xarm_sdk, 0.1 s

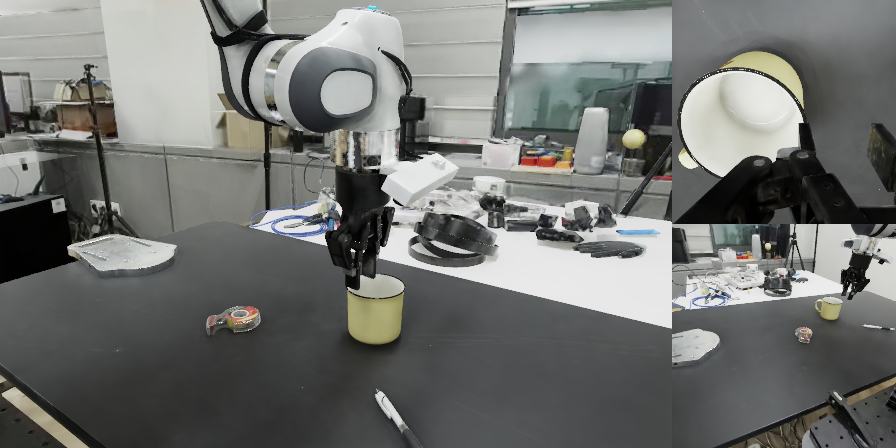R 541 -130 131, 9 5 -99, -100 4 -9, 36. Camera 2 -449 399, 79 53 -29, 56 -83 0
arm.set_servo_cartesian([541.0, -129.9, 131.2, -174.9, 3.2, -92.0])
arm.set_gripper_position(352)

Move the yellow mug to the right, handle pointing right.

arm.set_servo_cartesian([554.9, -124.8, 126.3, -176.1, 0.9, -91.1])
arm.set_gripper_position(349)
